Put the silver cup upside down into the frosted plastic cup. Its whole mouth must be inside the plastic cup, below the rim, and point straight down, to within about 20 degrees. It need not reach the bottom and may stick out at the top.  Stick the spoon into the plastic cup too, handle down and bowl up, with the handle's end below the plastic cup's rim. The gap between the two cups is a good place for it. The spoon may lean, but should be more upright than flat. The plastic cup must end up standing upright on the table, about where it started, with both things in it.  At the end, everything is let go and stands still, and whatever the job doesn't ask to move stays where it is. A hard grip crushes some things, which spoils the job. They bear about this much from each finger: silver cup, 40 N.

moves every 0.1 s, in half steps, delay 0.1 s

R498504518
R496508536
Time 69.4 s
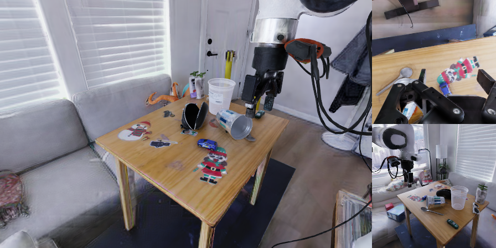C531 R554560364498599487425490435088e657487311

R490512572500506500500
R486510604500508500500
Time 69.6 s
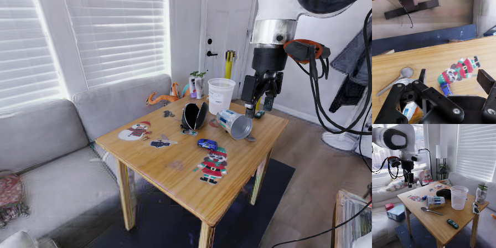C531 R554561366497599487424489436088e656487312

R481504634500512500500
R477498652500514500500
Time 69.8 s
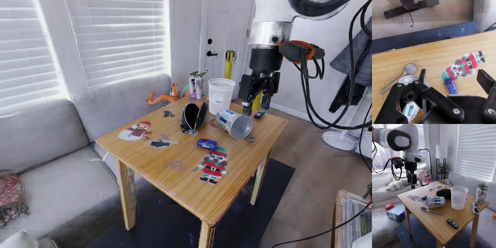C531 R554562374497599487422489438088e653487315

R473498662500516500500
R471498664500518500500
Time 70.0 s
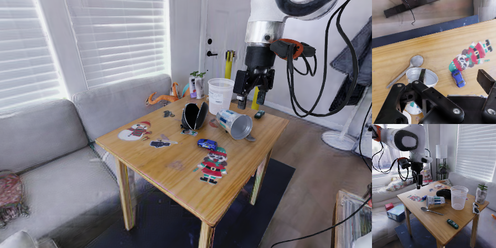C531 R553562384495599486419488442088e649486319

R469514662500518498500
R469526658500518498500
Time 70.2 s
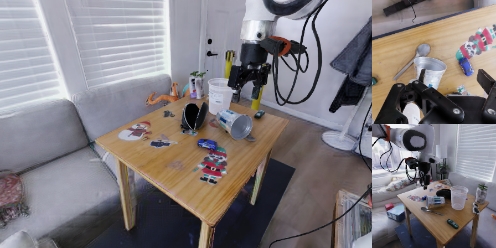C531 R552562395494599486416488447088e643487324

R471548644500518498500
R471562630500518498500
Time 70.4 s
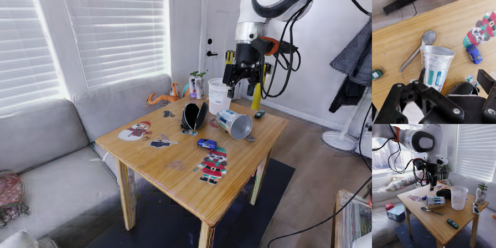C531 R550566406494599486413488452088e638488330

R474566602500518500500
R476564580498518502500
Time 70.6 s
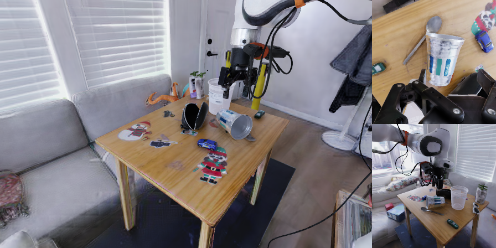C531 R549573415495599487411489456088e632490336

R480546554498514502500
R482532536498510502500
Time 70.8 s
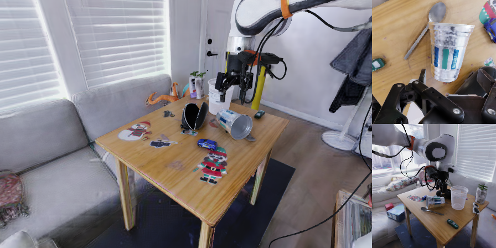C531 R549577418495599486410489458088e630491338

R486512522500506504500
R486498514500506504500
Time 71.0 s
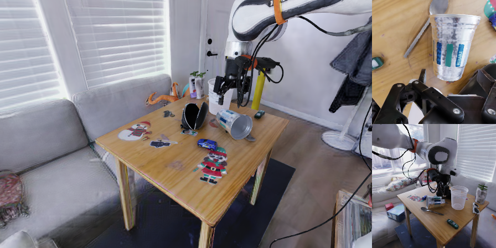C531 R548580420495599486409489459088e628492340

R490490510500504504500
R490488508
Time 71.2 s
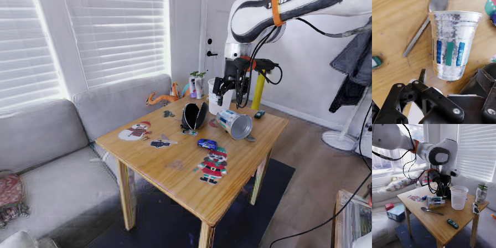C531 R548580420495599486409489459088e628492340

R492490508
R492492508
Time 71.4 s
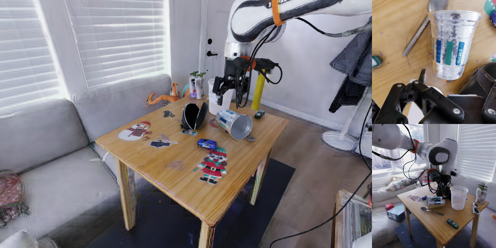C531 R548580420494599487409489459088e628492340

R494494508
R496496506
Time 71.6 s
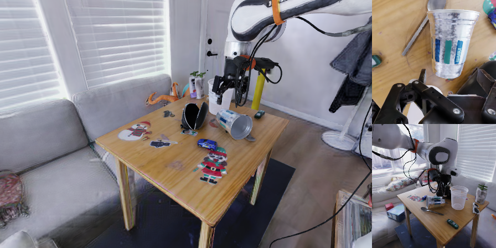C531 R547579421493599487409488460088e628492340

R498500504
hold
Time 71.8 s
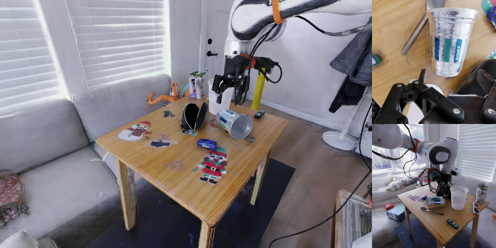C531 R547579421493599487409488460088e628492340

hold
hold
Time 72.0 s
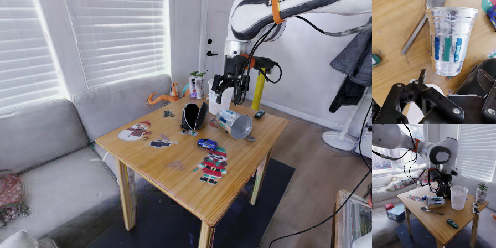C531 R547579421493599486409488461088e628492341

hold
hold
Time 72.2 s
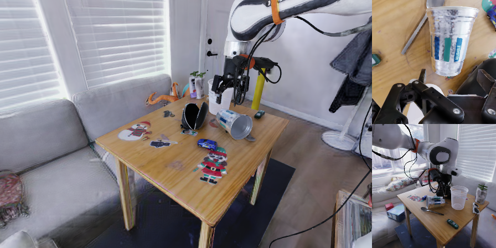C531 R547579421493599486409488461088e628492341

hold
R500526492500502500500
R498548486500504500500
R498552486
R500560482
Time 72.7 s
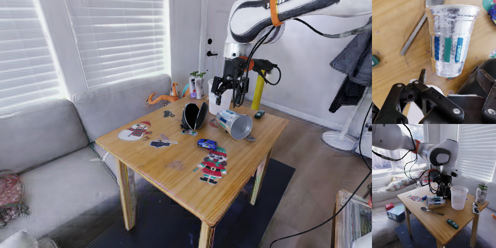C531 R547584421493599486408488462088e627492342

R498554480
R498548478
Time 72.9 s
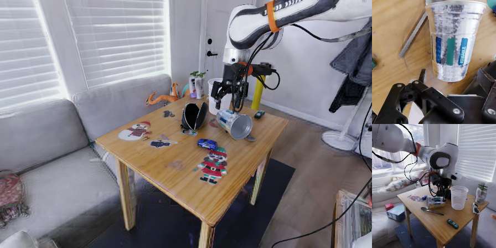C531 R547588421493599486408488463088e626493342

R496542476
R496534478
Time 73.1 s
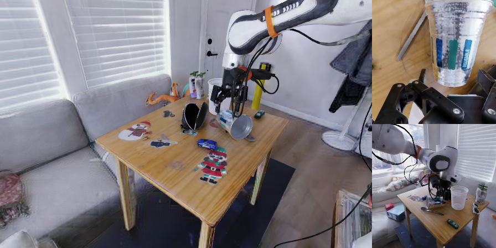C531 R547590420493599486408488463088e626493342

R498528480
R498526482
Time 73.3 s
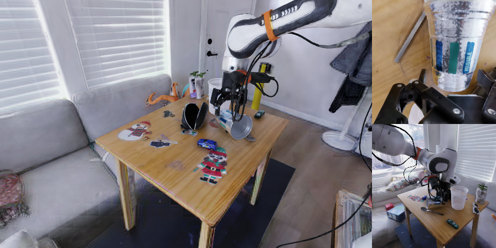C531 R546592420493599486408488463088e626493342

R498524482
R498524482
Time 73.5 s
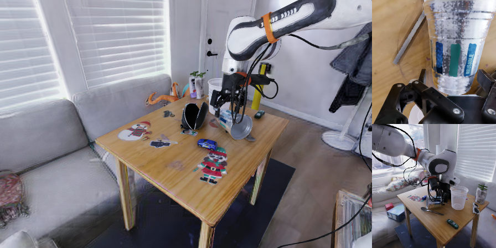C531 R547593419493599486408488463088e626493342

R498524482
R498518484
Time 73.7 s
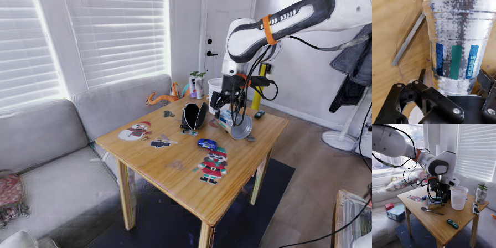C531 R546595419493599486408488463088e626493342

R498512486
R498508486
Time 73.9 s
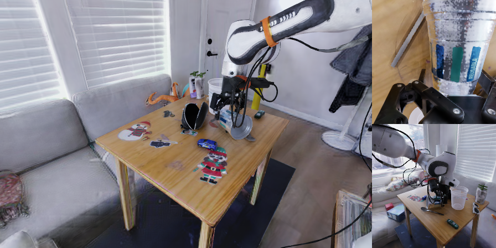C531 R547596419493599486408488463088e626493342

R498506486
R498506486
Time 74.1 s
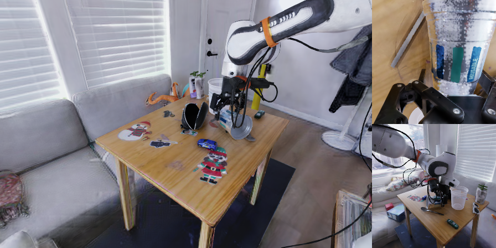C531 R546596419493599486408488463088e625493342

R498506486
R500504488
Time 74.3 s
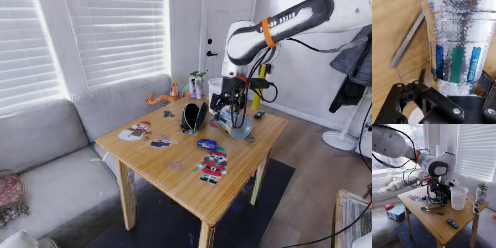C531 R546596418493599486408488462088e625493342

R502500490
R504496494
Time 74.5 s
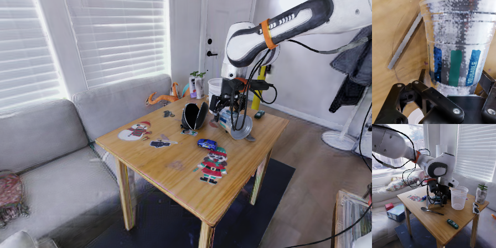C531 R546597418493599486408488462088e625493342

R504494496
R504494496
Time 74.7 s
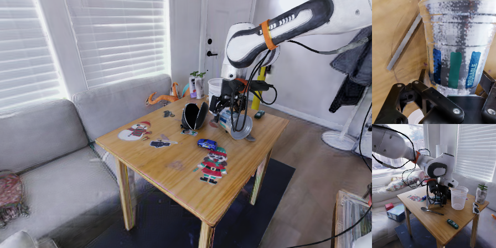C531 R546597417493599486408488462088e626493342

R502494498
hold
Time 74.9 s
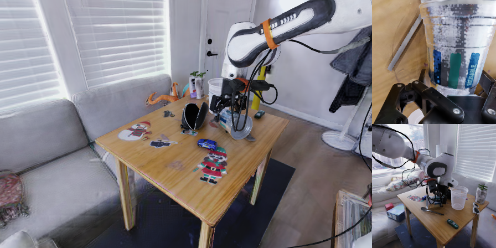C531 R546596417492599487408488462088e626493341

hold
hold
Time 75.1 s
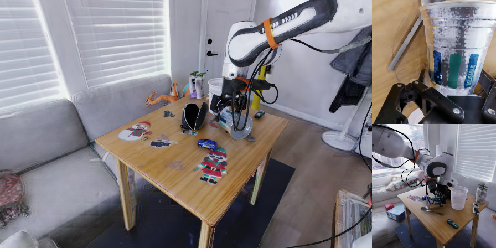C531 R546596417492599487408488462088e626493341

hold
hold
R500502502500500500460
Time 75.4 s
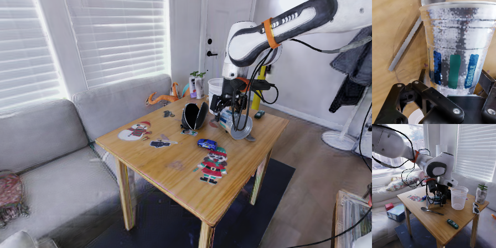C531 R546596417492599487408488462088e626493341

R500502502500500500460
R500502502500500500460
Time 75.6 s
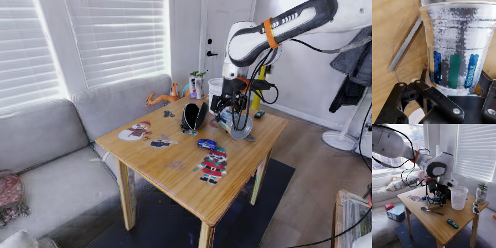C531 R546596417492599487408488462075e626492341

R500502502500500500460
R500502502500500500460
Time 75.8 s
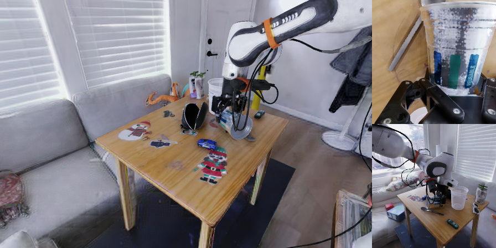C531 R546596417492599487408488462073e626492341

R500502502500500500460
R500484502508504500460
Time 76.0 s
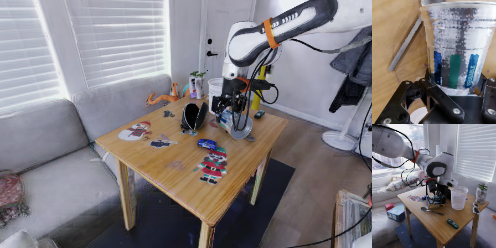C531 R546596417492599487408488462073e626492341

R500464502516510502490
R506426502530516504490
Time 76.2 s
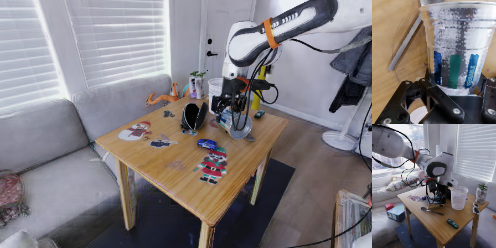C531 R545595418491599489407488464073e627492340

R514394498542522506490
R524360496554526508490
